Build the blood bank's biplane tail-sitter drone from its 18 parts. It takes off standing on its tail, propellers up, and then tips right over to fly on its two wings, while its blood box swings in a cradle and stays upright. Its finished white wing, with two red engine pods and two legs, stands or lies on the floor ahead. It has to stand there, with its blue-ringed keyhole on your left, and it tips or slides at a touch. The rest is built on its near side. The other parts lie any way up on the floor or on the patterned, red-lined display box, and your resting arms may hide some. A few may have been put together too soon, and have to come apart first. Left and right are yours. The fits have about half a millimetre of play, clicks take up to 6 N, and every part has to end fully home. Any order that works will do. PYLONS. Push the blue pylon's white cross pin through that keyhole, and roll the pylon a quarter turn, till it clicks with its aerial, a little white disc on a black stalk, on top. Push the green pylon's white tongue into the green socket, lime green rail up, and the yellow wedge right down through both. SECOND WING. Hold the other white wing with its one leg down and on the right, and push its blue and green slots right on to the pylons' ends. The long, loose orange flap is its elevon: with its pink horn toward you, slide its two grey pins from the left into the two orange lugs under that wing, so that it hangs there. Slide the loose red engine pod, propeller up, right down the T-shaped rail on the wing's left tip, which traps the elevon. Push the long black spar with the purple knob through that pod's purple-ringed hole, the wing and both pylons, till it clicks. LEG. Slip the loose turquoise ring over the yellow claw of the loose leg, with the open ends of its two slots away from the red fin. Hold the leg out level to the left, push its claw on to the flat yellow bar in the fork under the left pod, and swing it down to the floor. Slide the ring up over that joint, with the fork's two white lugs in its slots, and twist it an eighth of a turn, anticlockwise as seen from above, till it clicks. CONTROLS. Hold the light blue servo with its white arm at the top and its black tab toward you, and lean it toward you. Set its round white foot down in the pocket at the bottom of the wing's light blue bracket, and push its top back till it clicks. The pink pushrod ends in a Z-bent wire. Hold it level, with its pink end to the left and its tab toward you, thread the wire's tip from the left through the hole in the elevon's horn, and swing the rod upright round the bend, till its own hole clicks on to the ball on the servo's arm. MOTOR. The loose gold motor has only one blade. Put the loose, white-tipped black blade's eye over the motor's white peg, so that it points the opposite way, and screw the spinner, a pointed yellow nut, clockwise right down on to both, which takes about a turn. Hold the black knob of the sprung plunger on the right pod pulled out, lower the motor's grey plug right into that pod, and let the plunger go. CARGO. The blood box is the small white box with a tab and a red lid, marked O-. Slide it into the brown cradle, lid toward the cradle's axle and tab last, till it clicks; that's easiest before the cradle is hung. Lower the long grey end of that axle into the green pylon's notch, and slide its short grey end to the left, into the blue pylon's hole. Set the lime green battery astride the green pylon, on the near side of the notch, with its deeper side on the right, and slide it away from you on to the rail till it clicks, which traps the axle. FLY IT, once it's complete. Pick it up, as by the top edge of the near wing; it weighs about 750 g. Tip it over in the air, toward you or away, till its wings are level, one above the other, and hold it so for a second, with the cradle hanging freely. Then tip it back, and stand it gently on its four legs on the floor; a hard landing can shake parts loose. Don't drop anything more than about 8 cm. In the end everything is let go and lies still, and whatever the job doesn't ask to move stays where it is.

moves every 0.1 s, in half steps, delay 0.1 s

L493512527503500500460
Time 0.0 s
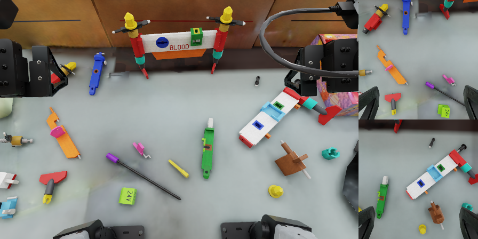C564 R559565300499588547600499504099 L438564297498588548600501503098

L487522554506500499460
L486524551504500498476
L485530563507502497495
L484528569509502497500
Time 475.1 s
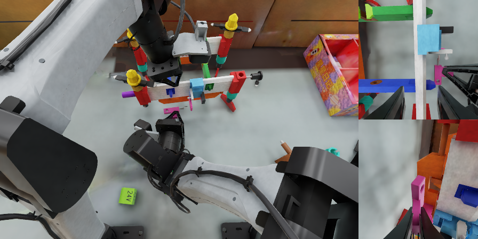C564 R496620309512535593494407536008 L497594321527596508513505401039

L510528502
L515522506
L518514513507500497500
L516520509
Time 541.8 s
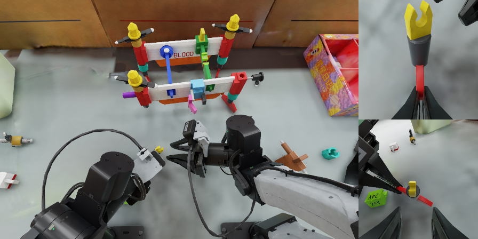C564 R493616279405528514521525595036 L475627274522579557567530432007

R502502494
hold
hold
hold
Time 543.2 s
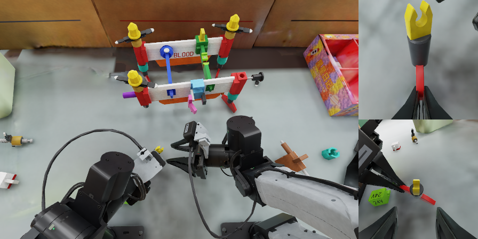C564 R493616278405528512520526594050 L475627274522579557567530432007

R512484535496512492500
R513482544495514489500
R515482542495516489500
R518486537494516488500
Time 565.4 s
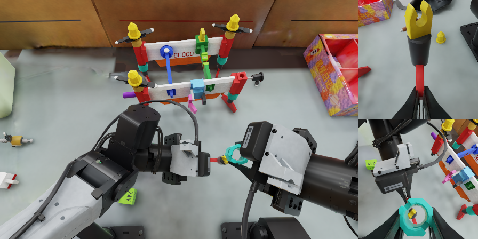C564 R522574266436564543537476590031 L517608272588548506497519402007

R496518492489498505490
R494516491489498505490
R496514492489498505490
R496508495493498503490
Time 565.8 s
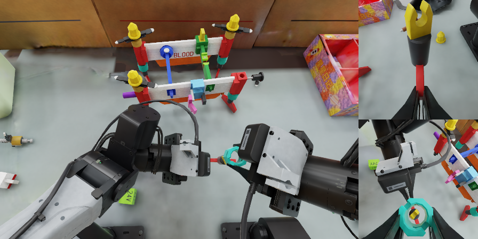C564 R521575265435564541537479591031 L517608272588548506497519402007

R498506499
R499504502
hold
hold
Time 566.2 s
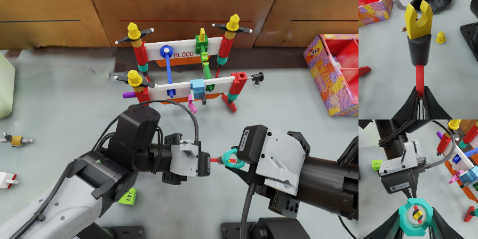C564 R521576264434564539536481591031 L517608272588548506497519402007

hold
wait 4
R503510502
R504518505499502502490
R504524505
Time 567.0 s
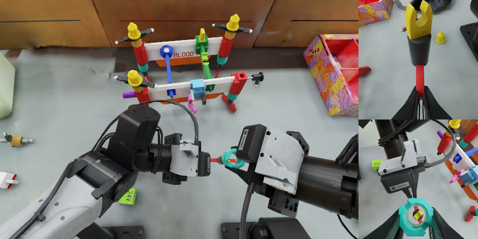C564 R521577264434565538536483592031 L517608272588548506497519402007

R503514507
R501506506506500502490
R501504506508500503490
R501508506506500502490
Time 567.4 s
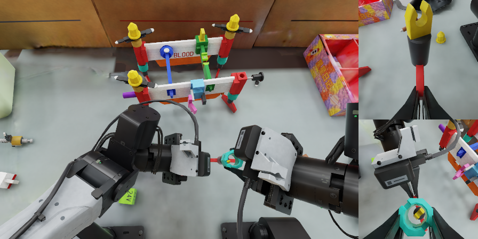C564 R521581265434565537537485592031 L517608272588548506497519402007

R501510506506498502490
R501508506507498500490
R501502506507498500490
R499496504507498500490
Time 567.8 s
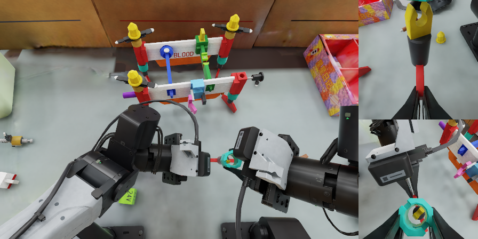C564 R521583266434565537537486592031 L517608272588548506497519402007

R500494503507500500490
R500494503506500502490
R499494502
R499496502
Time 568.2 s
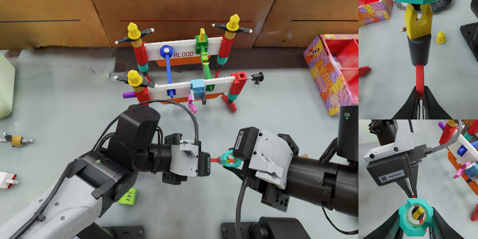C564 R522583266434565538537485592031 L517608272588548506497519402007

hold
hold
hold
hold
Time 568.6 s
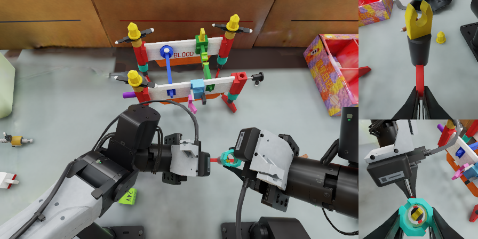C564 R521583266433564539537483591031 L517608272588548506497519402007

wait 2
R500504500
R500508500
R500510500500500497490
R500510500
R502508501
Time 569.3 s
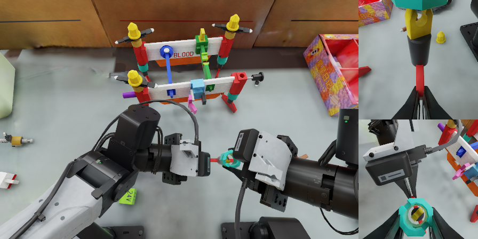C564 R521584266433564539537483591031 L517608272588548506497519402007

R503508502
R503506502
R503506502
R503506502
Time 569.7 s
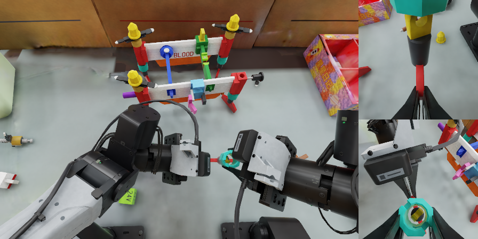C564 R521585266433563539537483591031 L517608272588548506497519402007

R503508502
R502506504
R502506504500500500490
R502508504498502499490
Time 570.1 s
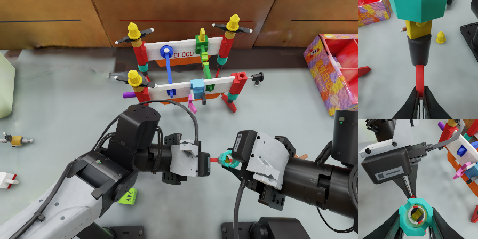C564 R521585266433563539537483591031 L517608272588548506497519402007

R502510504497504498490
R500510503
R502510504499506494490
R503512502501504496490
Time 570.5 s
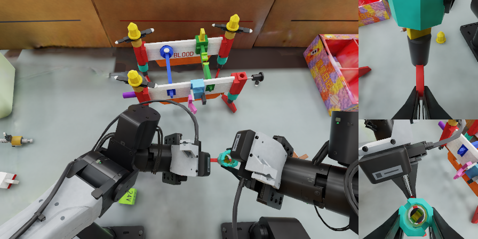C564 R521586267433563539537483591031 L517608272588548506497519402007

R507514505501502496490
R507512505
R505510503
R503508502 L501496498
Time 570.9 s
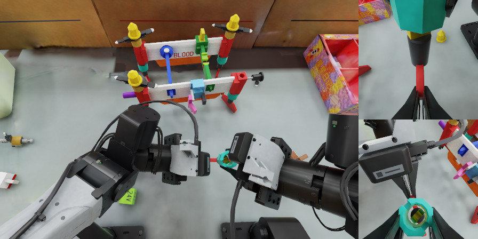C564 R521587267433563539537482591031 L516608272587548507497519402007

R503506502 L501496498
R503506502 L501496498
R503506502 L501496498
R503506502 L501496498
R503506502 L501496498
R503504500 L501496498
L501496498
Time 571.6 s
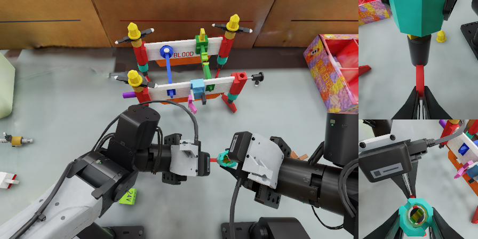C564 R521588267434564539537482591031 L516608272587548507497519402007

hold
hold
hold
hold
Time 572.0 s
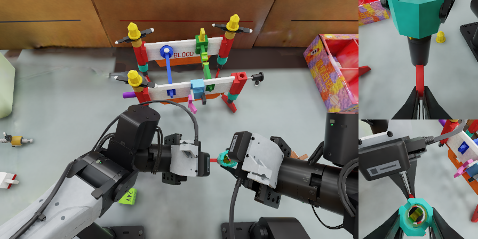C564 R521588267434564539537482591031 L517608272588548506497519402007

R500510503499498504490
R499518504500498507490
R499524504497502505490
R498524506496504502490
R498524506500504497490
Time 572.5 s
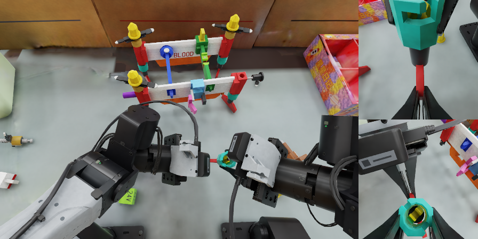C564 R521591267433564538537485591031 L516608272587548506497518402007

R501524508502506494490 L502496501
R501518506505506493490 L502496501
R503514507505504496490 L502498504
R503514507503500500490 L502498504
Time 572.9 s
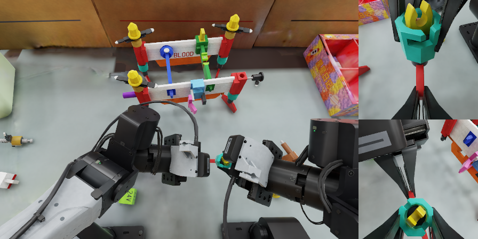C564 R521595268435565539538483591031 L516608271587548506497518402007

R501516508502498504490 L502498504
R501512506 L500498503
R499506504
hold
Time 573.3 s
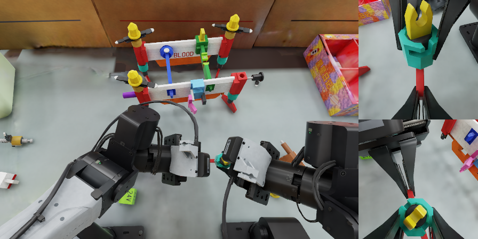C564 R521597268434564539538483591031 L516608271588548506497519402007

hold
hold
R499500502500498500525
R499500502500498500525
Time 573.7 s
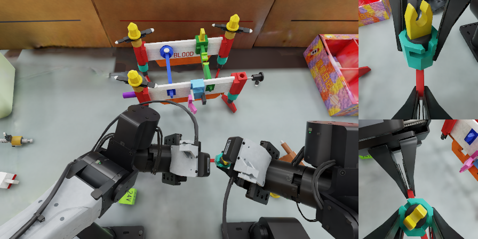C564 R521598269434564539537483591032 L517608272588548506497519402007

R499498502500498500522
hold
hold
R500496500
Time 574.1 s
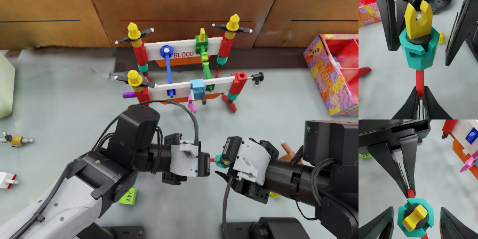C564 R521598269434565538537483591054 L517607272588548506497519402007

R500496500
R500496500
R498496499
R498496499
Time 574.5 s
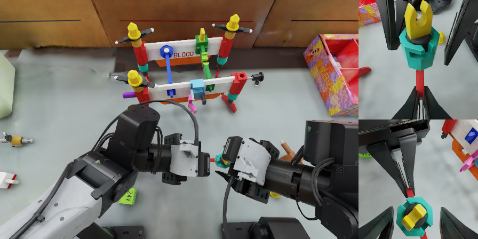C564 R522598269434565539537482591054 L517607272588548506497519402007

R498496499
hold
hold
hold
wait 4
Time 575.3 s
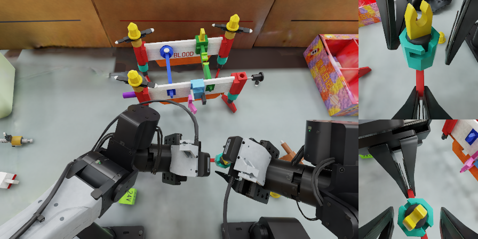C564 R521598269434564539537483591054 L517607272588548506497519402007

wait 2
R508492496
R516486491
R525476486 L494512513505492506493
R526474477 L486524524511486512493
R525474468497494500500 L475540539517478521493
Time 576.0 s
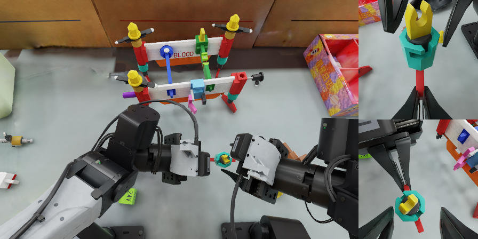C564 R525594269436564542540482590054 L516608273587549508498520402007

R522476462497490500500 L466550549522472528493
R517478473487492501500 L455560554524466532493
R511480484477494501500 L448562557525464534493
R509482504465500498500 L447556555525464534493
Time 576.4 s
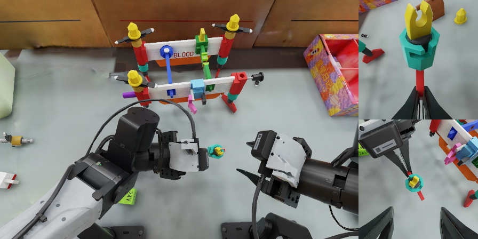C564 R531589268437565542541482589054 L512614279578558524508529405007

R512486521457508495500 L444548556526466533493
R514492536452518488500 L445540552526468533493
R517496546450526484500 L444538546524470532493
R517500556452534478500 L443532543523470530493
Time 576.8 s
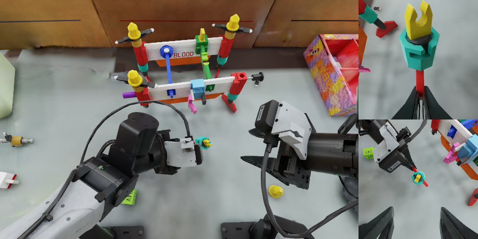C564 R532584274438572530541498591054 L504620286563565542518541411007

R519502567456540476500 L444530539521472529493
R513506575459544474484 L443526536522472528493
R510506580465546473484 L443524533521474527493
R508510559473538479491 L455518522517480521493
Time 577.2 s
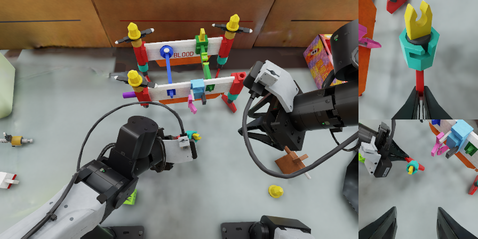C564 R531583286447583520553513584043 L497624292547569556523552417007

R502512560479538478500 L458512522515482520493
R495512563480540476500 L456510521515480520493
R492510560483534479500 L459512517515482518493
R487514567486538478500 L455512515513482519493
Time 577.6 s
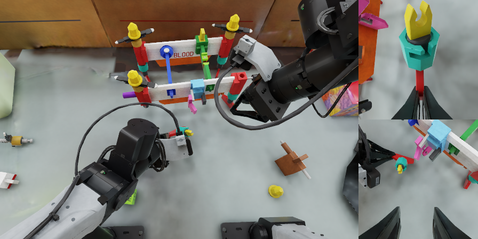C564 R528583297457589517565517574039 L491626295534569564525559423007

R485516570489542478500 L455512515513482519493
R480514571490540479500 L455508515513482519493
R474516572495540479500 L454508514513480519493
R472520571498542479500 L453508511513480519493
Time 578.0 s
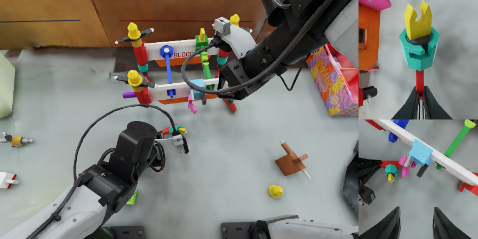C564 R523585308467593516577516562039 L486627297524568569525565428007

R467520572499542480500 L453506511513480519493
R460520572503544482500 L452506510512480521493
R457522572505544482500 L450504509514478522493
R457522565507544483500 L451502507512480521493
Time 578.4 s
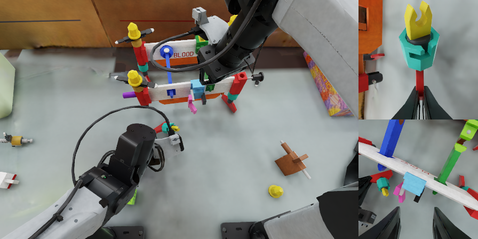C564 R514588319476595519586512549039 L480628298512566574525570433007

R454522563509542484500 L448502505514478522493
R450524561510544485500 L448498505514478522493
R456522557512540486500 L450500502512480521493
R452524552512540489500 L448496501514478522493
